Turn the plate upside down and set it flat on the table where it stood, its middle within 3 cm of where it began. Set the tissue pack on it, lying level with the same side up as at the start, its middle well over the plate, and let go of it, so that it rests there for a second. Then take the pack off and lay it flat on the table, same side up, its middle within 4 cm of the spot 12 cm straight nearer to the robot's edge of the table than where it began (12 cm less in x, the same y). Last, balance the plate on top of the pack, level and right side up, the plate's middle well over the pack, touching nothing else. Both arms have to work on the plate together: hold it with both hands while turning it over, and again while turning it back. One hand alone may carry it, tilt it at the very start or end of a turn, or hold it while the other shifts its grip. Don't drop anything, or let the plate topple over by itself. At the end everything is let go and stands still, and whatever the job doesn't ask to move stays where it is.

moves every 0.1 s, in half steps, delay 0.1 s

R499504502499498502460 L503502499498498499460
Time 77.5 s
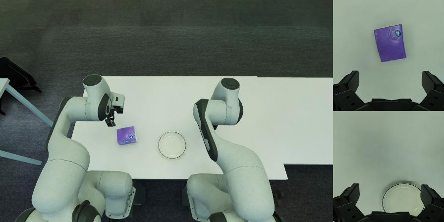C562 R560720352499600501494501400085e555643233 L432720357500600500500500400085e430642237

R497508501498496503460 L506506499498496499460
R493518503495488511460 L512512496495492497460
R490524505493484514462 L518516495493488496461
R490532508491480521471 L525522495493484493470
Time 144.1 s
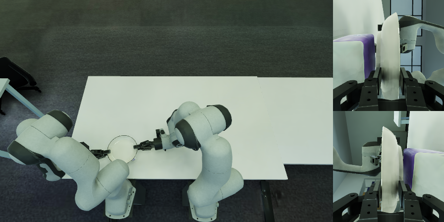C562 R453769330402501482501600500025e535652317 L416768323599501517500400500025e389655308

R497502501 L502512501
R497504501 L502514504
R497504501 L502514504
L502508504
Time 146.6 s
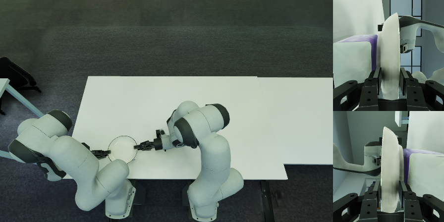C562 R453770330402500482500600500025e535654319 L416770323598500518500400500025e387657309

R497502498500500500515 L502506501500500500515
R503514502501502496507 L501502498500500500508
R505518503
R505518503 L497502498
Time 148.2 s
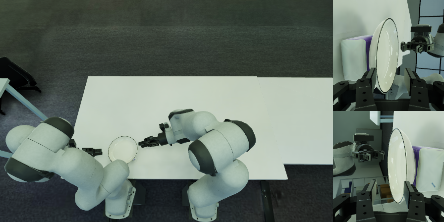C562 R463756331406530482529595506040e546637289 L405758322593532517531405506040e405640289

R505492503503502478500 L503478495495500518500
R507500507503502485500 L501488496497502512500
R509508508501502491500 L498496496
R507512507502502494500
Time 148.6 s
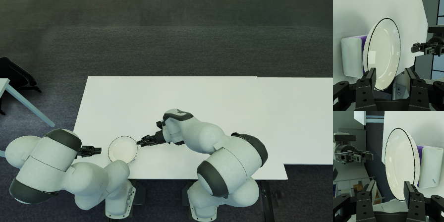C562 R462754331409539483538592507040e550635277 L406755322590541516540409507040e415636278

R507510507
R507510507
R507510507
R507510507
R507510507
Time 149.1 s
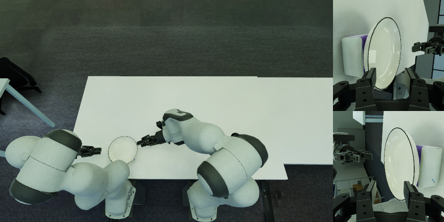C562 R463754331410540483539592507040e550635277 L406755321590541516540409508040e415636278

R504506505
R502504504
R501504503
R501504503
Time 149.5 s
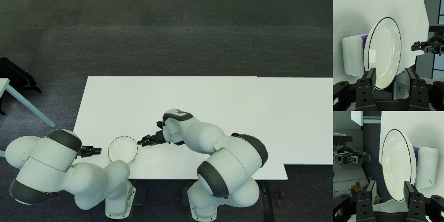C562 R463755332410540483540592507040e550635277 L406755321590541516540409507040e415636278

R501504503
R501502503
R501502503
hold
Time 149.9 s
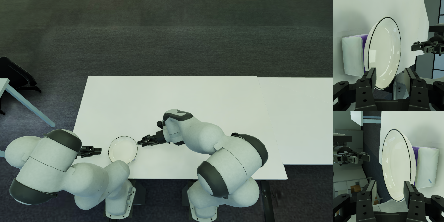C562 R463755332410540483540591507040e550635277 L406755321590541516540409507040e415636278

hold
hold
hold
hold
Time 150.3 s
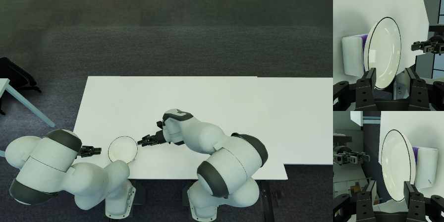C562 R463755332410541483540591507040e550635277 L406755321590541516540409507040e415636278

hold
hold
hold
hold
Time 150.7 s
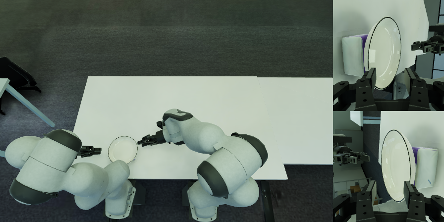C562 R463755332410541484540591507040e549635277 L406755321590541516540409507040e415636278

done
